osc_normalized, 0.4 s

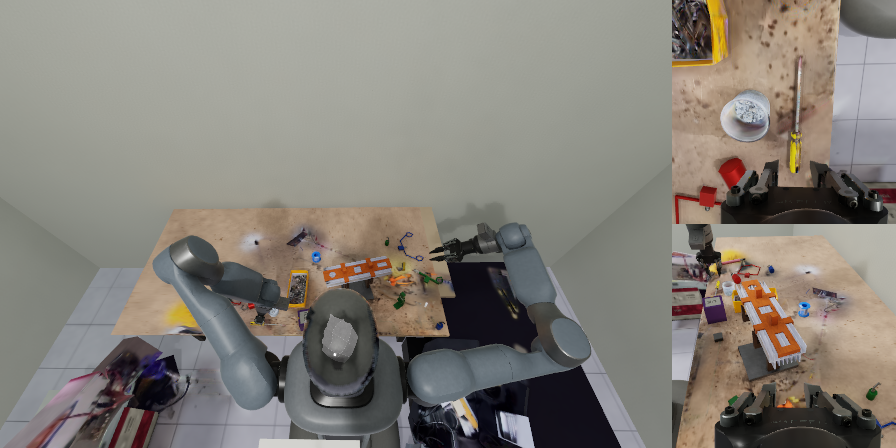R 470 -359 295, 14 75 -65, 98 -17 1, 30. L 296 366 64, 2 34 -94, -100 5 -1, 34. Camera -122 -9 1254, 62 3 -78, 1 -100 -3

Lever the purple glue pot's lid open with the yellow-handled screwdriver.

[0.000, 0.000, 0.000, 0.000, 0.000, 0.000, 0.39, -0.007, 0.058, -0.157, 0.001, 0.000, 0.000, 0.34]
